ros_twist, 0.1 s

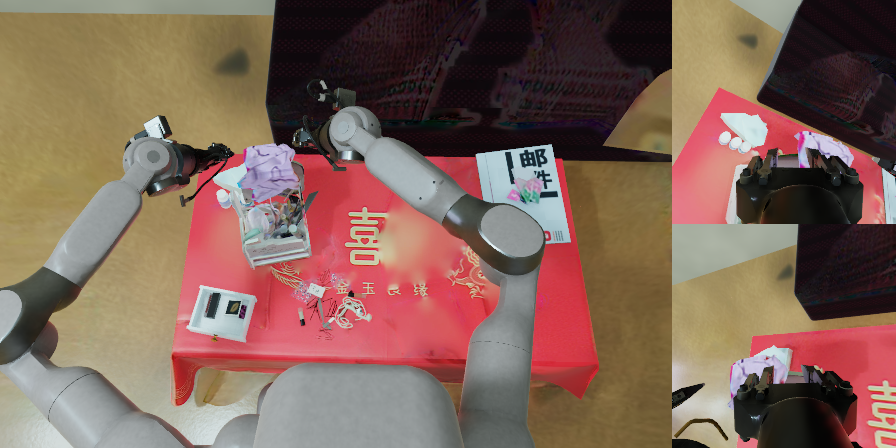R 717 90 393, 41 43 -81, 11 -90 -43, 39. L 676 273 393, 54 -24 -81, 26 -87 43, 39. Camera 63 -20 1426, 39 2 -92, 3 -100 -1

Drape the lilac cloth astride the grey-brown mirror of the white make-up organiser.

right_twist: {linear: {x: -0.065, y: -0.114, z: 0.035}, angular: {x: 0.00, y: 0.00, z: 0.00}}
right_gripper: {position: 0.040}
left_twist: {linear: {x: -0.101, y: 0.081, z: 0.041}, angular: {x: 0.00, y: 0.00, z: 0.00}}
left_gripper: {position: 0.040}
